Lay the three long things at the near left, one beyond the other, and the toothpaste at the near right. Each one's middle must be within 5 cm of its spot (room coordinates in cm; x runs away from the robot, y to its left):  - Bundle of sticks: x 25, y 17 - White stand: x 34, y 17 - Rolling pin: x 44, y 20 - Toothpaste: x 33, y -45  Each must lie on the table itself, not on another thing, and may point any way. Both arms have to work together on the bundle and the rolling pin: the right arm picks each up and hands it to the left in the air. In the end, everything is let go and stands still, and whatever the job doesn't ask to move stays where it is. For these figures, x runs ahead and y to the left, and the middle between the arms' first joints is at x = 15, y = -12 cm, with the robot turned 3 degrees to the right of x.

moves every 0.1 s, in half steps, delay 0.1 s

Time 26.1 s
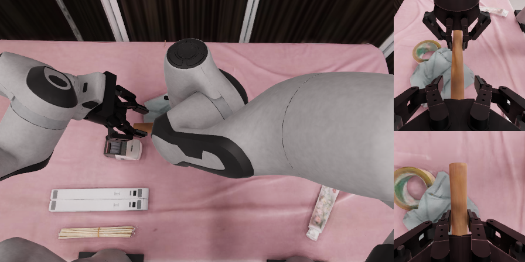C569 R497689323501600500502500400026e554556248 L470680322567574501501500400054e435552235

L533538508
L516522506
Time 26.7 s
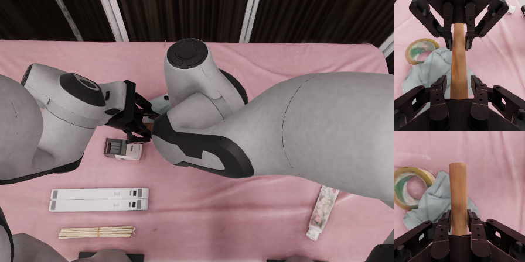C569 R497689323501600500502500400026e554556248 L477688323567574501502500400037e442553244

L501502501501500501467
L500502500501500501475
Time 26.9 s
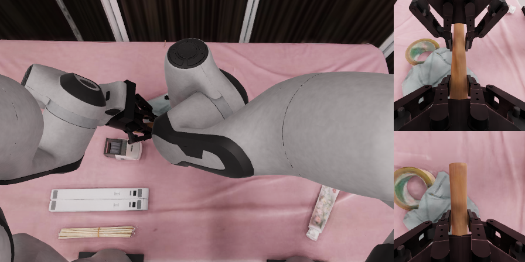C569 R497689323501600500502500400026e554556248 L477688323567574502502501400026e442553244

L500502500500500500474
L500502500500500500474
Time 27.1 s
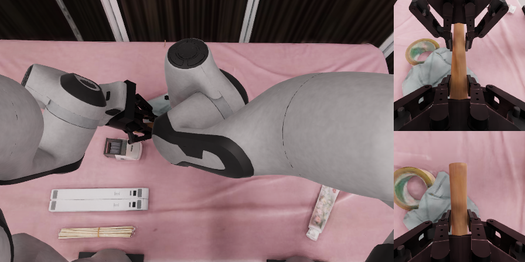C569 R497689323501600500502500400026e554556248 L477688323567574502502501400026e442553244

R500500500500500500530
R500500500499500499530
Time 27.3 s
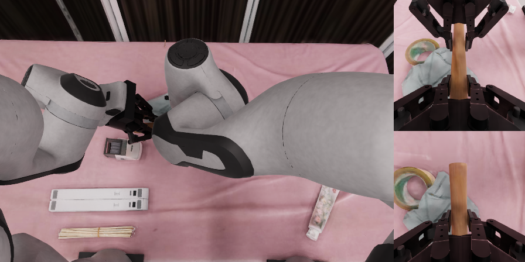C569 R497689323501600500502500400026e554556248 L477688323567574502502501400026e442553244

R500500500499500499530
R501500501500502500522
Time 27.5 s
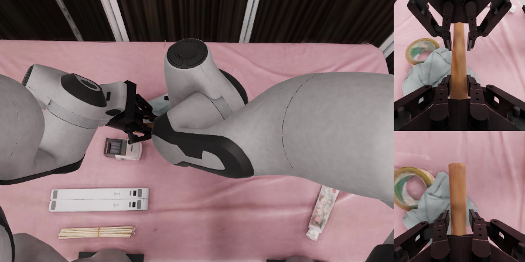C569 R497689323501600500503500400039e554556248 L477689323567574502502501400026e442553244

R511486502500502500513 L476500491
R520470502500500500505 L452504481
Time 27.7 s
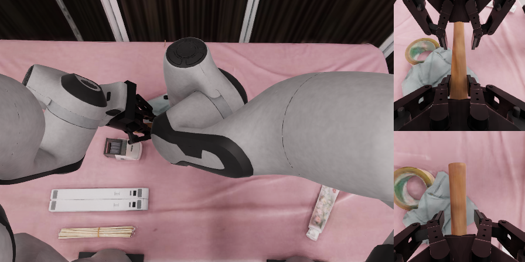C569 R497689323501600500502500400054e555556247 L477689323567575502502501400026e442553244

R551446501 L416506464
R575438498 L402506456
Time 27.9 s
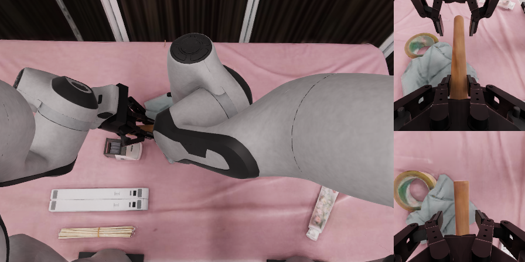C569 R500685324501600500502500400056e557555244 L470690321567575502502501400026e440553244

R599458498 L394508452
R599480501 L396508454
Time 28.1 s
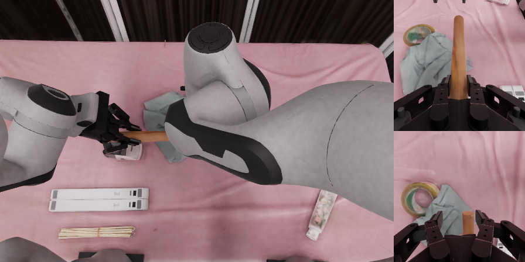C569 R509678324501600500502500400056e561553238 L459691316567574502503501400026e437553241

R579498499 L400508455
R558498502 L397508455
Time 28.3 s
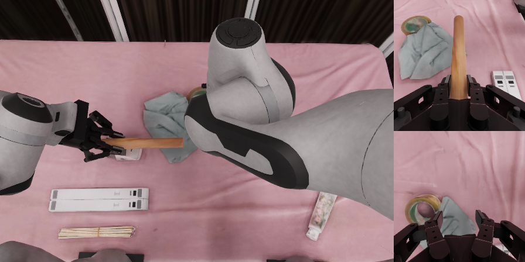C569 R519677324501600499502499400056e564552233 L448692311567574503503501400026e434553240

R525496499 L397514455
R507500498 L396520457
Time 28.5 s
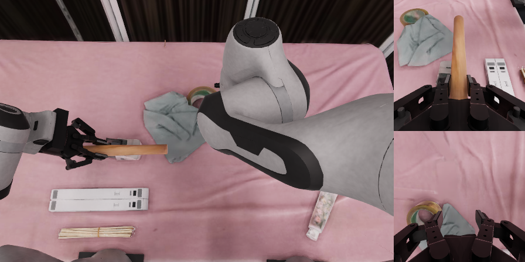C569 R524677324501600500502500400056e565552232 L437693307567574503503501400026e433553241

L408532462
L418542466
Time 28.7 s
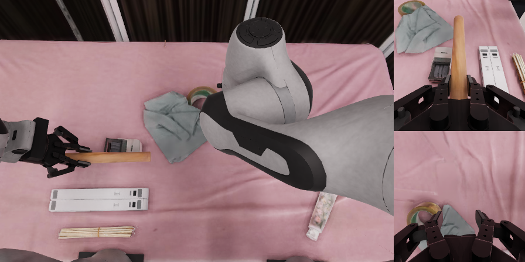C569 R525677324501600500502500400056e566552231 L426696302567574503503501400026e433554246

L445546477
L464544486
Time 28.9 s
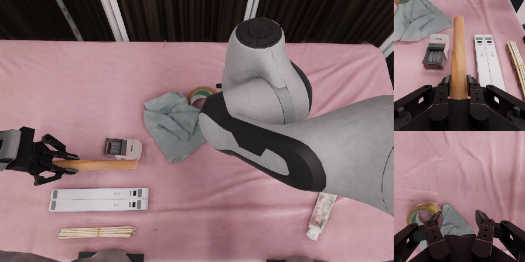C569 R525677323501600500502500400056e566552231 L417702298567575502502501400026e434558258

L487522496
L497506500
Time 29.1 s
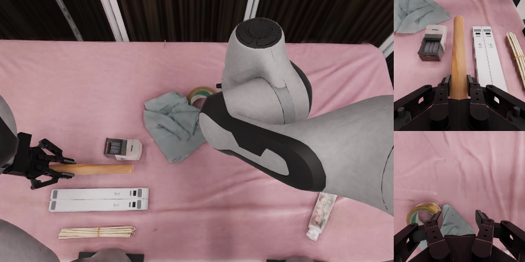C569 R525677323501600500502500400056e566552231 L415705297567575501502500400026e435560264

L503494503
Le492496488
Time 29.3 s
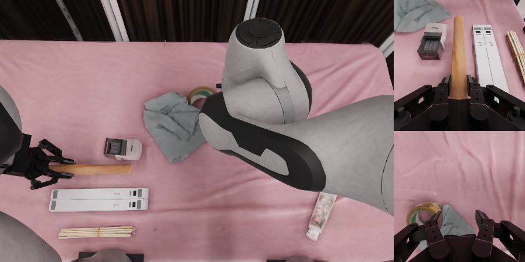C569 R525677323501600500502500400056e566552231 L415705298567574502502501400026e435561265

hold
hold
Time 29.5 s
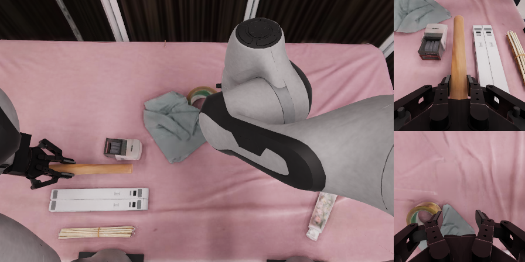C569 R524677324501600500502500400056e566552231 L415705298567574502502501400026e435560264

hold
hold
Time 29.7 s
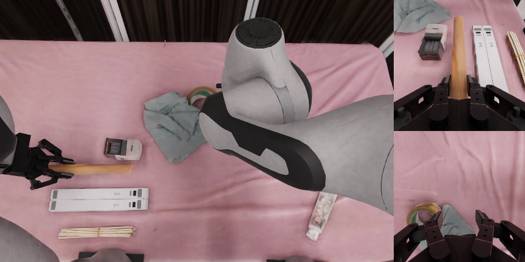C569 R524677324501600500502500400056e566552231 L415704298567574502502501400026e434560263

hold
hold
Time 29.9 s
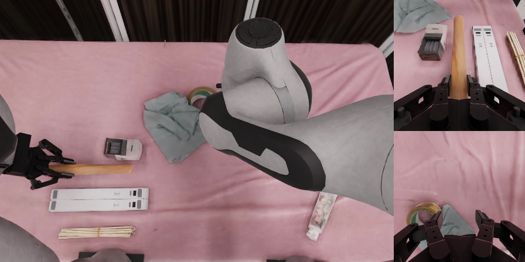C569 R524677324501600500502500400056e566552231 L415705297567574502502501400026e434560263

hold
L501520499
L501538499
L501550499
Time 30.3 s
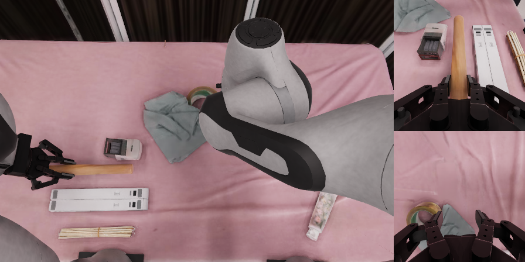C569 R524677324501600500502500400056e566552232 L415708297567574502502500400026e434562267

L500544503
L497526506
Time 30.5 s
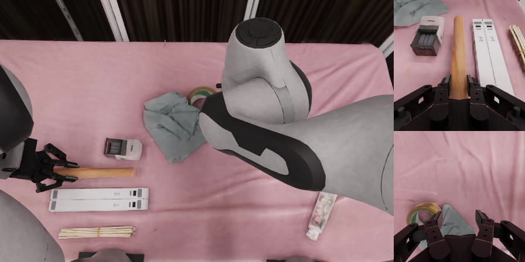C569 R524677324501600500502500400056e566552232 L416712297567574501502500400026e435565271

L497516503
L499508501500500500524
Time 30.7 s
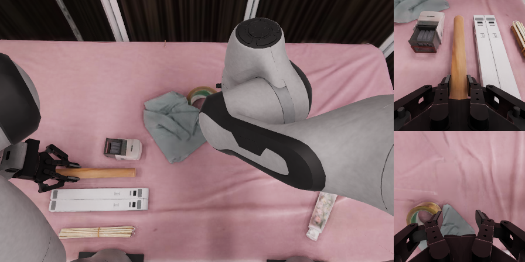C569 R524677324501600500502500400056e566552232 L415714297567574502502500400026e435567274

L500506503500500500524
L499504501500500500524
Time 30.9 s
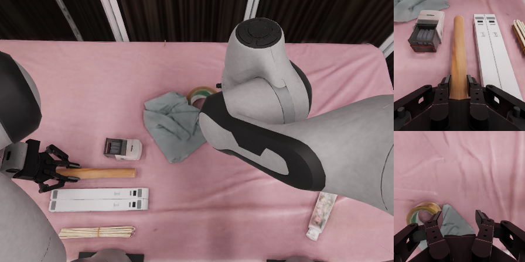C569 R524677324501600500502500400056e566552232 L416714297567574501502500400029e434567275

L499502501500500500517
L500502500500500500508
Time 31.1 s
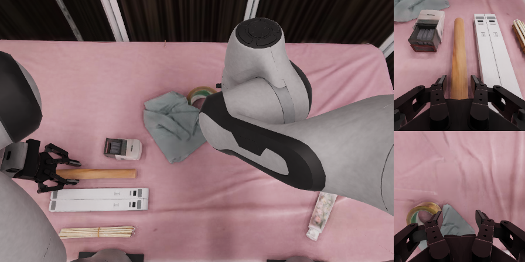C569 R524677324501600500502500400056e566552232 L416715297567574501502500400046e434567275

hold
hold
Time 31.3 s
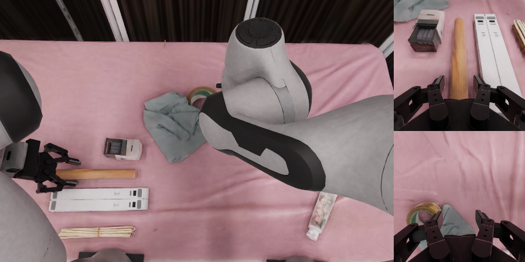C569 R524677324501600500502500400056e566552232 L416715297567574501502500400050e434567275

hold
L492480500
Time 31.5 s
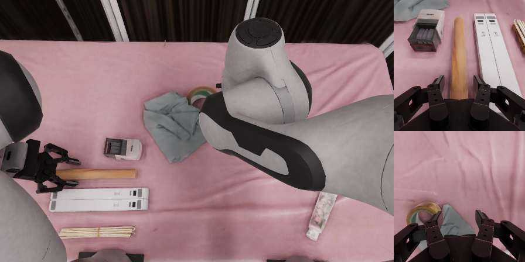C569 R524677324501600500502500400056e566552232 L415715297567574501502500400050e435567275

L483460501
L467422500
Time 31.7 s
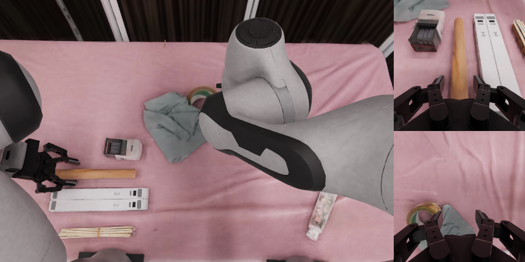C569 R524677324501600500502500400056e566552232 L414713297567574501502500400050e434566273

L460400496
L464410495
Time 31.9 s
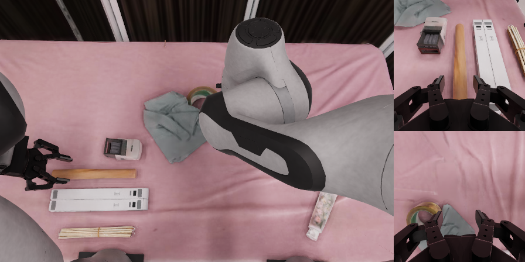C569 R524677324501600500502500400056e566552232 L411705298567574502502501400050e433562266

L474434496
L491474498
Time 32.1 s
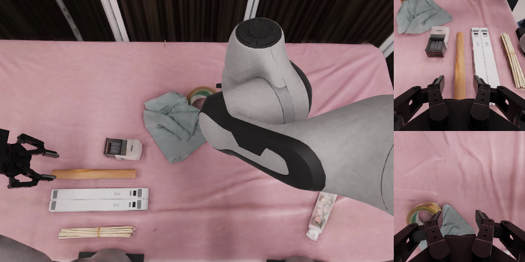C569 R524677324501600500502500400056e566552232 L407695297567574503503501400050e432558256

L500494500
L503502497
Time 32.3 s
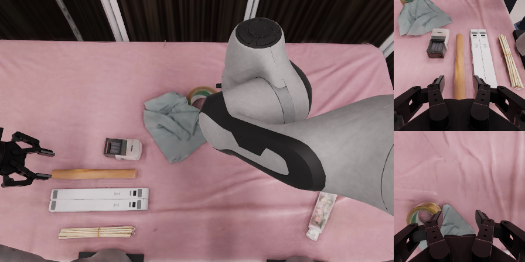C569 R524677324501600500502500400056e566552232 L406693297567574502502501400050e431557254

hold
hold
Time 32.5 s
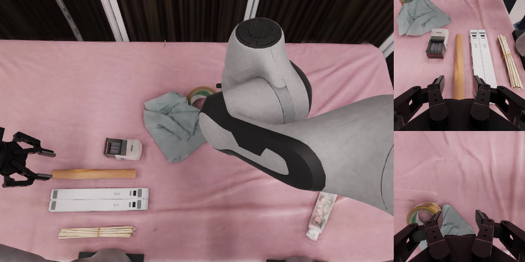C569 R524677324501600500502500400056e566552232 L406693297567574501502500400050e431557254

hold
hold
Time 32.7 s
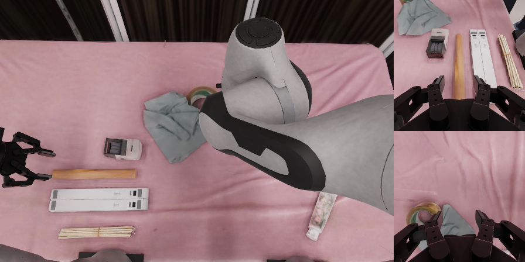C569 R524677324501600500502500400056e566552232 L406693297567574501502500400050e431557254

hold
hold
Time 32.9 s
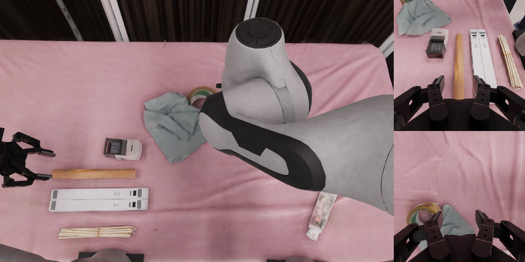C569 R524677324501600500502500400056e566552232 L406693297567574502502500400050e431557254

hold
hold
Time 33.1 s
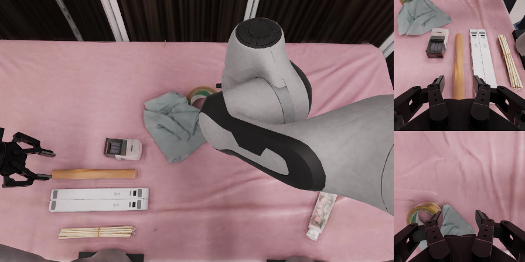C569 R524677324501600500502500400056e566552232 L406693297567574502502500400050e431557254

hold
hold
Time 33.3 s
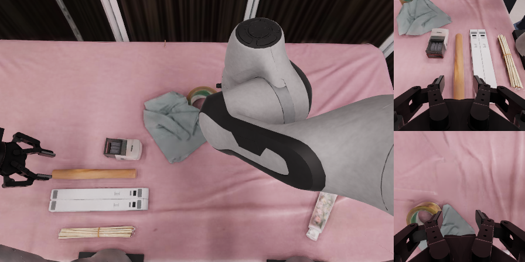C569 R524677324501600500502500400056e566552232 L406693297567574502502500400050e431557253

hold
hold
